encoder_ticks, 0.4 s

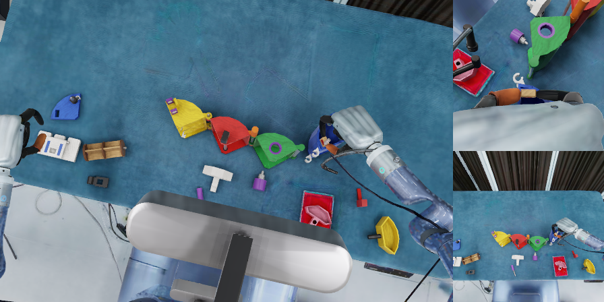R joints 54 -65 7 -70 -113 36 54, 467 -187 159, -25 42 -87, 81 59 5, 20, tips 3 102 108, -8 121 133, -13 79 74, -29 85 66, -47 88 59. L joints 0 -58 -11 -105 76 80 7, 332 440 224, 46 -38 -80, 89 23 40, 18, tips -3 103 109, 14 123 133, 23 76 92, 36 81 76, 55 87 71. Camera 216 -5 1103, 18 4 -98, 23 -97 0
2659,1313,2132,1251,759,2462,2657,20,3,102,108,-8,121,133,-13,79,74,-29,85,66,-47,88,59,2045,1383,1925,850,2914,2961,2133,18,-3,103,109,14,123,133,23,76,92,36,81,76,55,87,71

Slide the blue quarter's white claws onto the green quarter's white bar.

2722,1259,2061,1385,676,2551,2790,0,3,102,108,-8,120,133,-13,79,74,-29,85,66,-47,88,59,2045,1383,1925,850,2914,2961,2133,24,-3,103,109,14,123,133,23,76,91,36,81,76,55,87,71
